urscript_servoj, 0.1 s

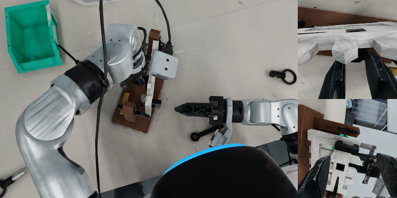R joints 2 -39 -7 -19 -64 -64 -1, 200 -60 121, 36 92 -16, -14 22 97, 59. L joints -106 31 -94 17 -32 27 -70, 305 1 104, -7 -14 -99, -88 47 0, 20. Camera 91 48 675, 27 -8 -96, -30 -95 0
servoj([0.0423, -0.6857, -0.1218, -0.3288, -1.1152, -1.1252, -0.0156]) # right
rq_move(71) # right
servoj([-1.8475, 0.5393, -1.6444, 0.3020, -0.5618, 0.4663, -1.2204]) # left
rq_move(193) # left

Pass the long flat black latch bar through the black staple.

servoj([-0.1444, -0.9417, -0.1259, -0.3147, -1.0190, -1.2843, 0.0069]) # right
rq_move(96) # right
servoj([-1.8473, 0.5393, -1.6444, 0.3020, -0.5618, 0.4673, -1.2204]) # left
rq_move(255) # left
